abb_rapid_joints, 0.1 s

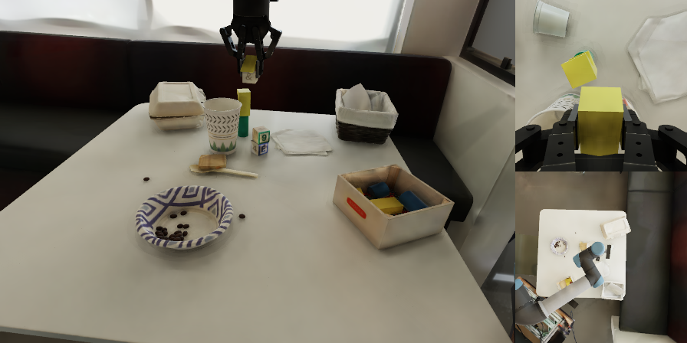R joints -211 -65 86 -111 -90 38, 626 -214 183, -1 0 -100, -93 -36 1, 28. Camera 226 386 355, 45 -72 -52, -84 -54 3
MoveAbsJ [-210.5,-64.6,85.8,-110.9,-90.2,38.2], vmax, fine, tool0;
g_MoveTo 27.8;

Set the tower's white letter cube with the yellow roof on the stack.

MoveAbsJ [-210.5,-66.5,87.2,-110.3,-90.1,45.8], vmax, fine, tool0;
g_MoveTo 0.0;
